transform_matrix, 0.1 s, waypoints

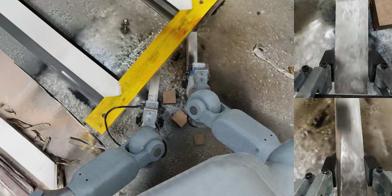R 355 -280 34, 47 -24 -85, -45 -89 0, 32. L 300 -86 26, 39 -25 -88, -53 -85 0, 33. Camera 130 13 1331, 17 -8 -98, -44 -90 0
right matrix: 0.759 -0.448 0.473 0.355 -0.380 -0.894 -0.237 -0.280 0.529 0.001 -0.849 0.034; gripper: 0.032
left matrix: 0.748 -0.534 0.395 0.300 -0.470 -0.845 -0.254 -0.086 0.469 0.004 -0.883 0.026; gripper: 0.033

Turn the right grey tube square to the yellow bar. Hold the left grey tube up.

right matrix: 0.762 -0.438 0.476 0.355 -0.372 -0.899 -0.232 -0.279 0.530 0.000 -0.848 0.034; gripper: 0.000
left matrix: 0.747 -0.528 0.404 0.299 -0.466 -0.849 -0.247 -0.087 0.473 -0.003 -0.881 0.026; gripper: 0.000
